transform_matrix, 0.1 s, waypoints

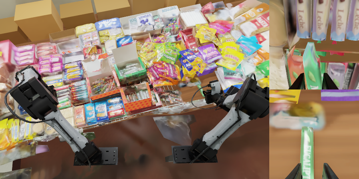R 370 -414 36, 74 17 -65, 25 -97 3, 25. L 299 510 99, -20 -9 -98, 93 29 -22, 22. Camera -44 38 922, 45 1 -89, -2 -100 -2
right matrix: 0.627 0.253 0.737 0.370 0.185 -0.967 0.174 -0.414 0.757 0.028 -0.653 0.036; gripper: 0.025
left matrix: -0.300 0.933 -0.199 0.299 0.954 0.288 -0.089 0.510 -0.026 -0.217 -0.976 0.099; gripper: 0.022

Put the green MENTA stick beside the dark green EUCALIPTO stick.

right matrix: 0.604 0.257 0.754 0.380 0.212 -0.964 0.159 -0.417 0.768 0.064 -0.637 0.054
left matrix: -0.301 0.933 -0.197 0.297 0.953 0.293 -0.072 0.513 -0.009 -0.209 -0.978 0.095; gripper: 0.021
